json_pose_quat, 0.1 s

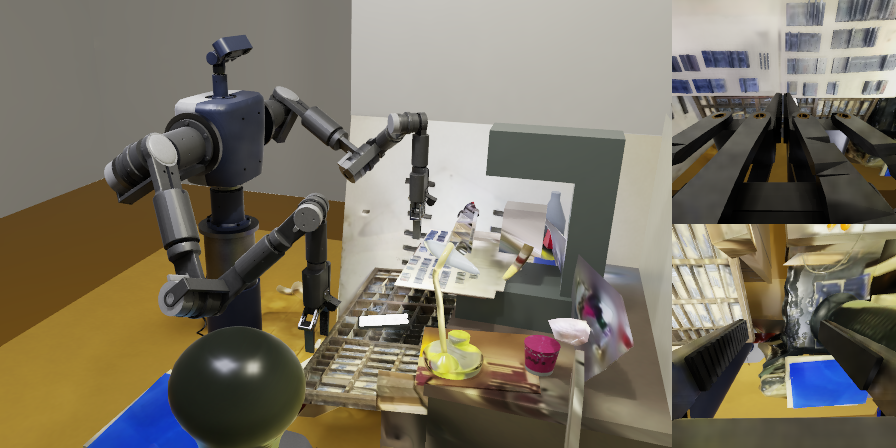R 464 -426 -17, 1 -2 -100, -3 -100 2, 75. L 569 115 75, 1 0 -100, 0 -100 0, 2. Camera 944 -1615 747, -32 88 -34, 94 34 0
{"right": {"position": [0.464, -0.426, -0.017], "rotation": [0.009, 1.000, -0.015, 0.004], "gripper": 0.075}, "left": {"position": [0.569, 0.115, 0.075], "rotation": [0.000, -1.000, -0.002, -0.003], "gripper": 0.002}}

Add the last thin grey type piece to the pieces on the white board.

{"left": {"position": [0.577, 0.119, 0.067], "rotation": [0.002, -1.000, -0.002, -0.004], "gripper": 0.001}}
